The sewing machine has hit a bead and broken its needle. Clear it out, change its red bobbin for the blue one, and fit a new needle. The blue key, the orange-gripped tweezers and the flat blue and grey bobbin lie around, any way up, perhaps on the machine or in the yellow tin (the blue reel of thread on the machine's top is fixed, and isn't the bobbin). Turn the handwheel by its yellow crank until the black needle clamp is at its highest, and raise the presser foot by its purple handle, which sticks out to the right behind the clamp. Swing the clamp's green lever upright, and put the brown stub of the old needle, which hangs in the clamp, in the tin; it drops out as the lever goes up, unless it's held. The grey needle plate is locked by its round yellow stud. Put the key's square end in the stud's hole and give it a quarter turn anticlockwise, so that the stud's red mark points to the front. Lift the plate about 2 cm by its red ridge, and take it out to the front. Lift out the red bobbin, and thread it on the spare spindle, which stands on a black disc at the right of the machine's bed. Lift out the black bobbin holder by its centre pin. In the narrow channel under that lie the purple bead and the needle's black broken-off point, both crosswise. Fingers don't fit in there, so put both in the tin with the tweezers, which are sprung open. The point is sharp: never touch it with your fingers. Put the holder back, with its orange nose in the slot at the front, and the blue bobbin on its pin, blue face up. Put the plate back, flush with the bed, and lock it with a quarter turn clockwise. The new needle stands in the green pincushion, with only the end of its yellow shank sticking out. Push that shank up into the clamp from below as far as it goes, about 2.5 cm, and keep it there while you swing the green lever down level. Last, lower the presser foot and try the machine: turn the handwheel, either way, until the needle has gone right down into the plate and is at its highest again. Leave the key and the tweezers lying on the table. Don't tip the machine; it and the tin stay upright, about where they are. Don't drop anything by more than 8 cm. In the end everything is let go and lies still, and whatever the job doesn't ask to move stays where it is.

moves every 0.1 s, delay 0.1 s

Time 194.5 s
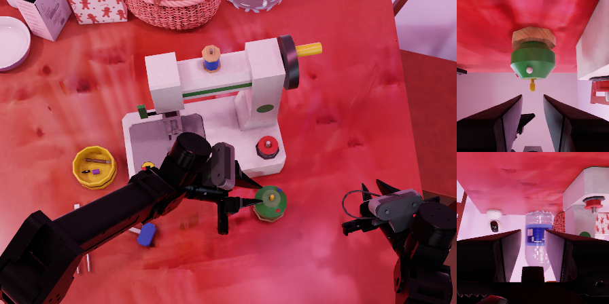C569 R569740329477550583404500473027 L521756328586550500499501600026

L514509501
L512507503
L511507503
L506505503
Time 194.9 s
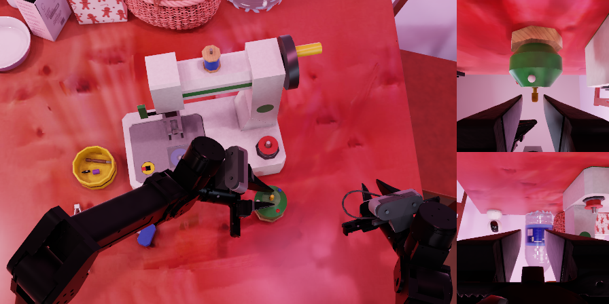C569 R569740329477550583404500473027 L526759327586550500500501600026

L502503502
L500501503501499500492
L500501503501499500492
L500502502501499501486
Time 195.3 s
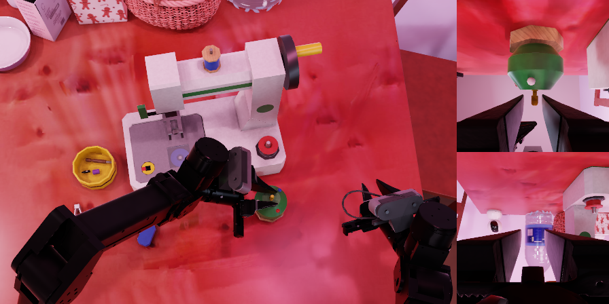C569 R569740329477550583404500473027 L528759327587550500500501600021

L500502502500499501487
L500503502500499501490
L500502500500500501493
L500502500500500501495
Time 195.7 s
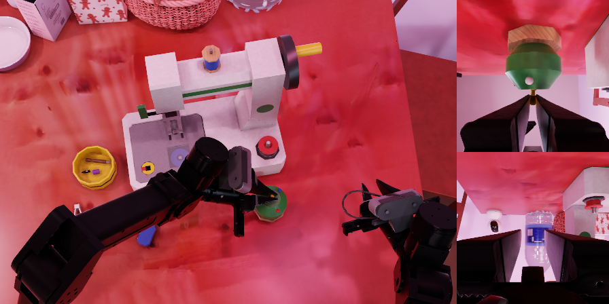C569 R569740329477550583404500473027 L528759328587550501499500600008

L500502501500500501495
L500503501
L499503500
L499502500
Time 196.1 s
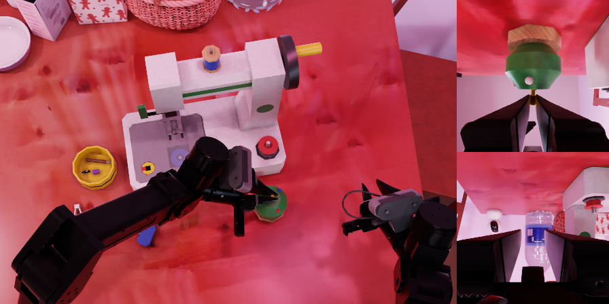C569 R569740329477550583404500473027 L528759328586550500499500600008

L499502500
L499503500
L499502500
L499502500
L500502500
L500503500
L499502500
L499502500
L499502500
L499502500
L499490500
L499478500
L500468501
L500466501
L500472500
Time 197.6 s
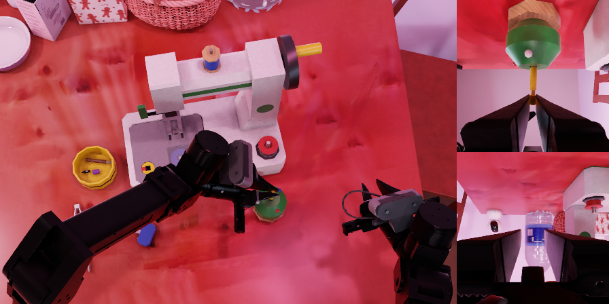C569 R569740329477550583404500473027 L528751328586551501499500600008

L499476499
R487492500502496501500 L499479500
R473485500504492502500 L499479500
R457488500505489503500 L491480503500494500493
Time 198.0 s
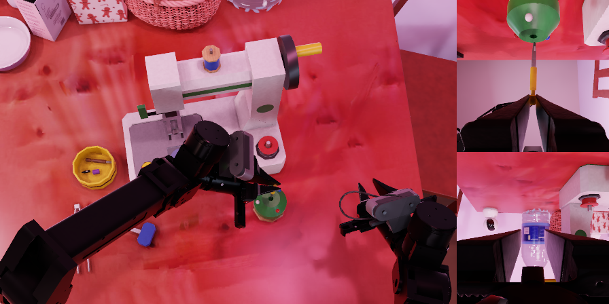C569 R565738329473549583405500469027 L528742328586551500499501600008

R448496500506489504500 L482482506500488500493
R445502501506489505500 L465488515500477499493
R446502503507490505500 L452493521500469499493
R446503505507491505500 L445496525501466499493
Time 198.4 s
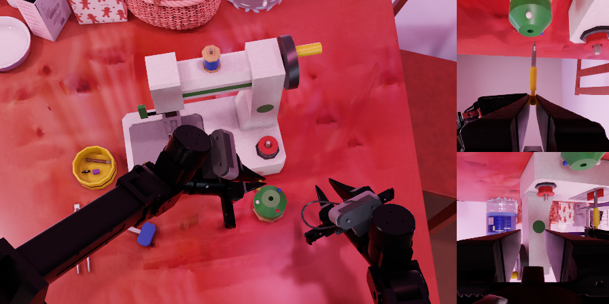C569 R544738328456541579412499452027 L518737329584551516481501598008

R446504506507491505500 L445496526502466499493
R446504507508491505500 L450500523501468499493
R445504507508491505500 L455501521501471498493
R445504508508491505500 L466502516501477498493
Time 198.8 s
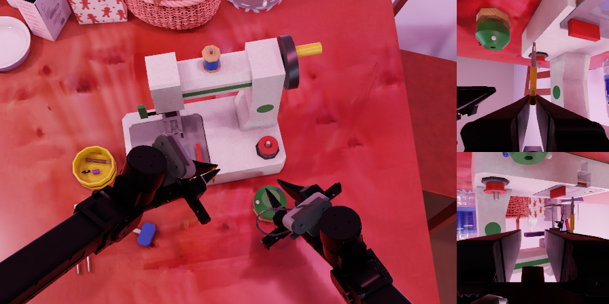C569 R521742328441534573421498438027 L497738336571552548444500583008

R445503510508491505500 L475501513502482498493
R449503512508491505500 L488499508502490499493
R453504512507491505500 L495496506502495499493
R465503511506494504500 L498495504
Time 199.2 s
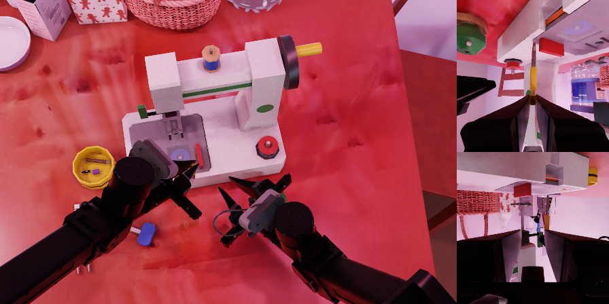C569 R500746331430526567431499428027 L490740339561552560430500571008

R474502510504496503500 L499495504
R487501506 L499496504
R496502502 L499495504
R500502500 L499495504
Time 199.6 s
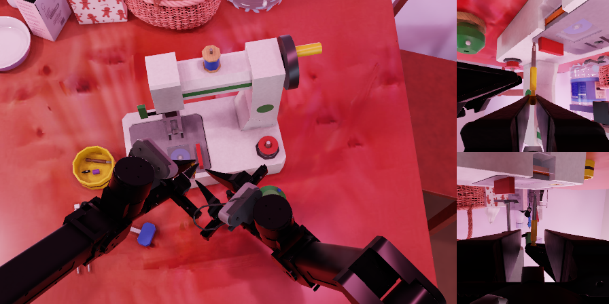C569 R491746335426521565434500425027 L490740339561552560430500571008

R501502500 L499496503
R501503500 L499496503
R501503500 L499496504
R501503500 L499496504
R501503500 L499496503
R501503500 L499496503
R501502500 L499496503
L498496503
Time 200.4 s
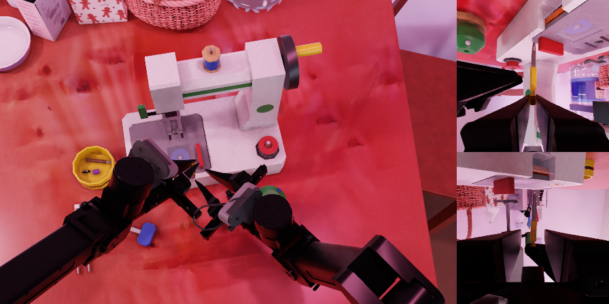C569 R491746335426521564434500425027 L490740339561551560430500571008

L499496503
L499496503
L499497502
L499497502
L499497502
L499497502
L499497503
L499497502
L499497502
L500497502
L500498502
L500498502
L500498502
L500498502
L500498502
L500498501
hold
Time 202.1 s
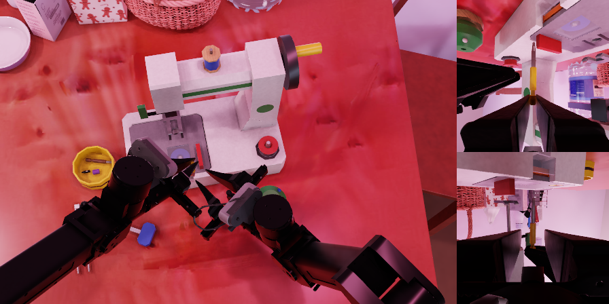C569 R491747335426521564434500425027 L489740340561551562429500570008

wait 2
R496501504
R491503508
R489503509
R490502508
R491500507
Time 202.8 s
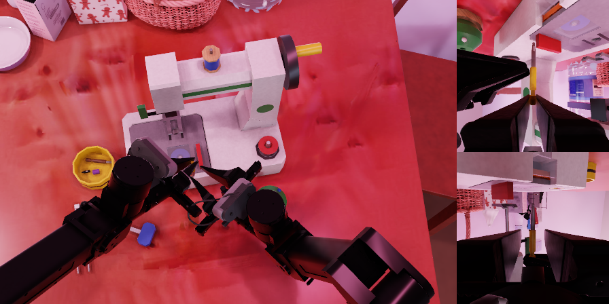C569 R488748337426521564435500424027 L489739340560550562429500570008

R492500507
R495501504
R498501501
R500500500500501500473
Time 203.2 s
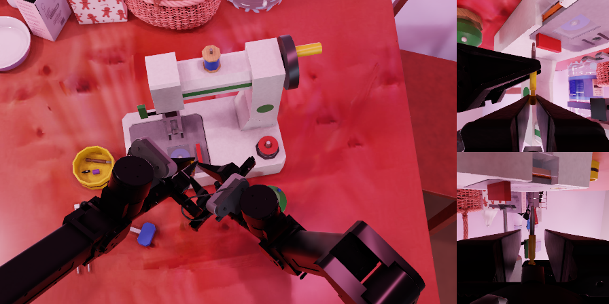C569 R486748339426521564435500424027 L489739340560550562429500570008

R500499500500501500473
R500499500500501500486
R499499500500500500493
R499499499500500500493
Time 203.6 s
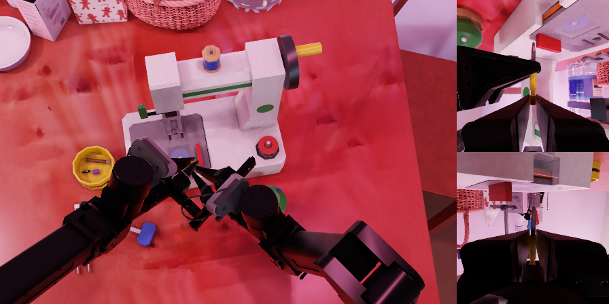C569 R486748339427521564434501425008 L489739340560550562429500570008

R499499500500500500493
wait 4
L500500500500500500519
L500500500500500500519
L500500500500500500514
hold
hold
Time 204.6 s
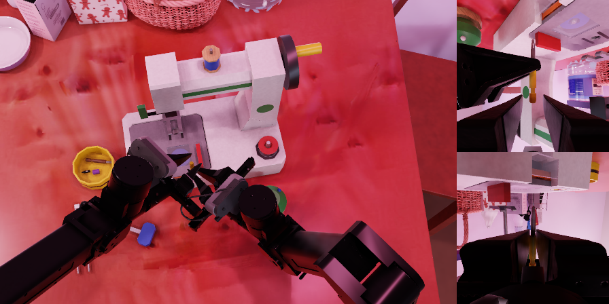C569 R486749339426522564434501425008 L489739340560550562428499570026

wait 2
L491495494
L483490488500501499500
L470490496504505494492
L462495506507508490492
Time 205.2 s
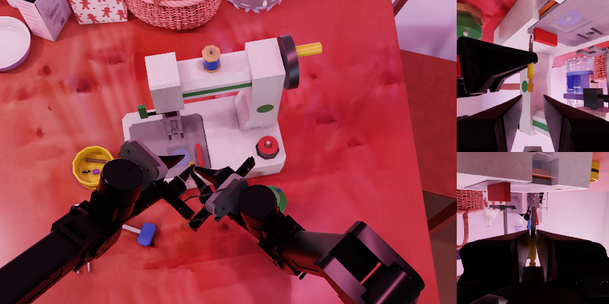C569 R486748339426522564434501425008 L485735338562547563429500570024

R498502505499500499493 L457493513511511487486
R496504510499500498493 L458487513514513485488
R491508517 L459486516514514485493
R488511521 L461488519513514485500
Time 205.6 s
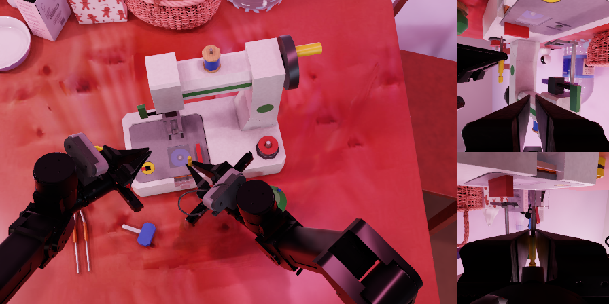C569 R484748342427521565434501425008 L466733343575528560436503577005

R486510523 L470490524511513488500
R487508523 L479491529509512490500
R490507519 L487495532507511492500
R494507515 L490499534504509494500
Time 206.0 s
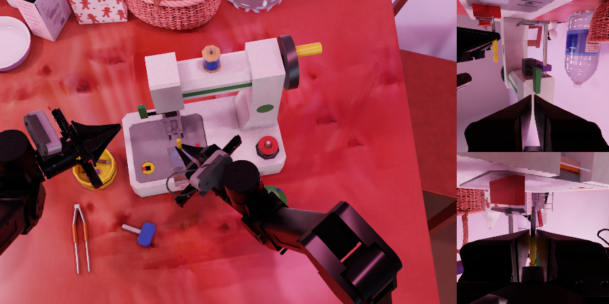C569 R479749352427521565433501425008 L455730355585508552448500586003

R496507513 L498500530502507495500
R496507514 L504501526501506496500
R497507508 L511503516500504497500
R499507501 L515504508
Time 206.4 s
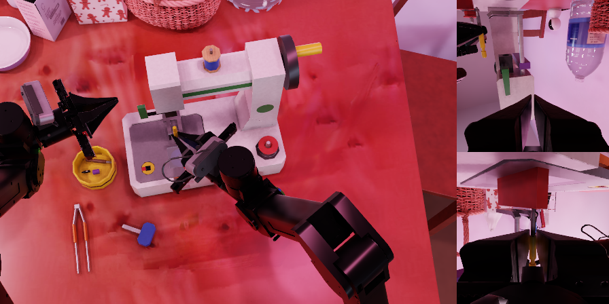C569 R477749358427522565433502426008 L454729367590501544456499590003

R499507498 L518504503
R499506498 L517504504
R499506498 L516504504
R499506498 L516505504
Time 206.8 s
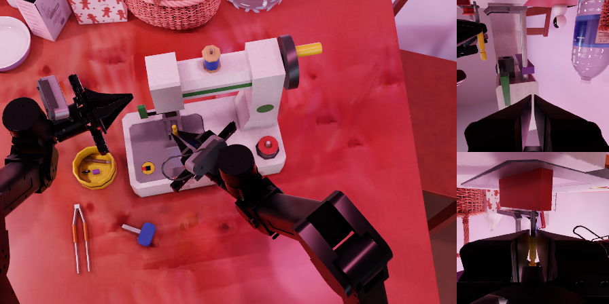C569 R477749358427522565433501425008 L461729368591500542458499591003

R499506498 L516506504
R499506499 L516507503
R500505499 L509506503
R500504499 L502506502
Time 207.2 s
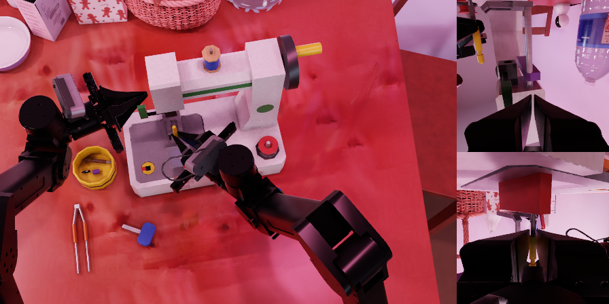C569 R477750358427522565434501425008 L467729369591499542458498591003

R500504499 L498506502
R500504499 L498506502
R500504499 L498506502
R500503499 L498506502
L498506502
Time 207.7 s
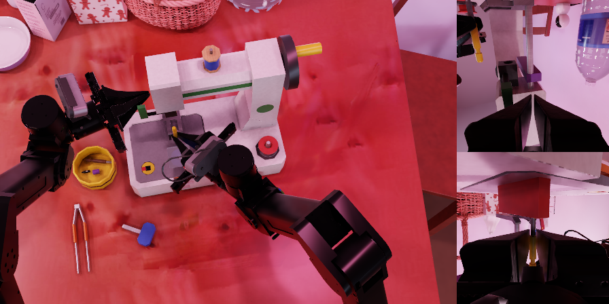C569 R477751358427523565434501425007 L468729369591499543457498590003

L498506501
L499505501
L500503500
L500503500
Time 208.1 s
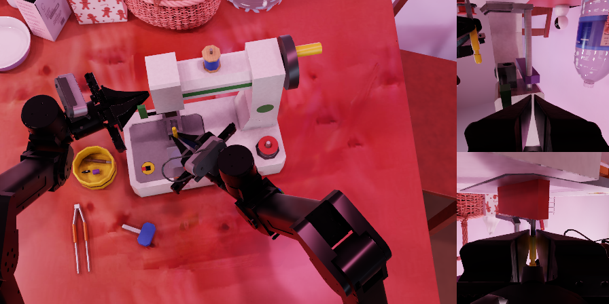C569 R477751358427523564434501425007 L467730370590500543457500590003

L500503500
L500503500
L500503500
L500502500
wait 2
R499500506
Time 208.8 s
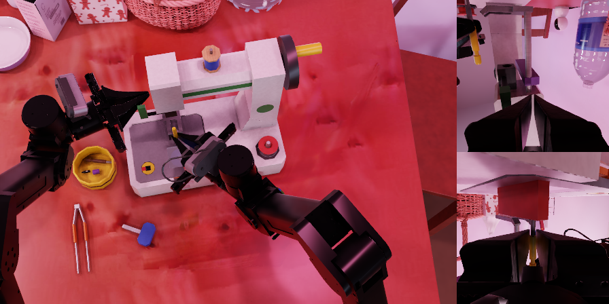C569 R477751358427523564434501425007 L467730370590500543457500590003

R498499512
R498499515
R498499514
R498499513
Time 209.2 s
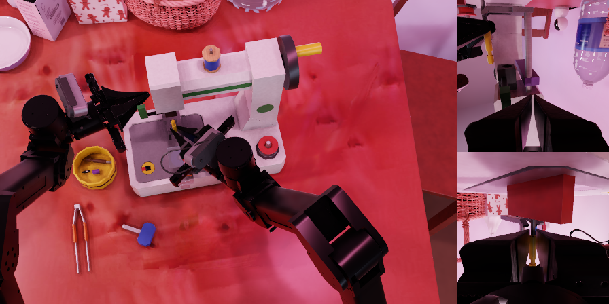C569 R477751362427523564434501425007 L467730370590500543457500590003

R498499512
R498496507
R499495503
R499492501
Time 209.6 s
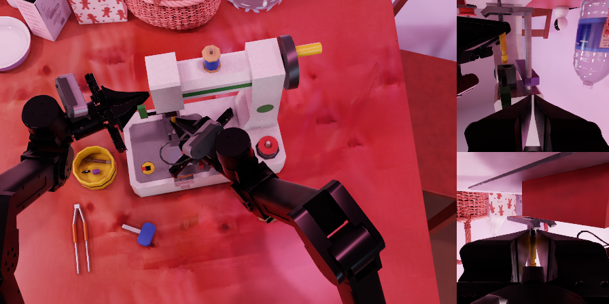C569 R476751366427524564434501425007 L467730370590500543457500590003

R499488501501500501493
R499487501
R499489501502500502493
R499492501
